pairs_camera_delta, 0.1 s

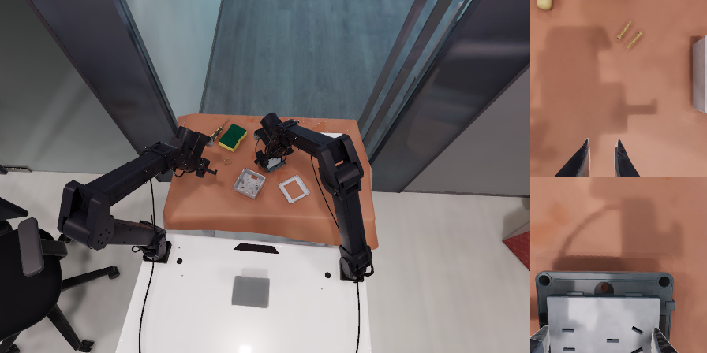R 27 -67 1094, -15 27 95, 85 -46 26, 62. L -217 -33 979, 15 8 99, 91 38 -17, 15. Camera 979, 1 -46 -89

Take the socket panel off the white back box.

R: position x=+0 y=-1 z=+3 rotation rx=+0.7 ry=+0.2 rz=+0.1 grip=-41 | L: position x=+0 y=+0 z=+0 rotation rx=+0.0 ry=+0.1 rz=+0.1 grip=-1
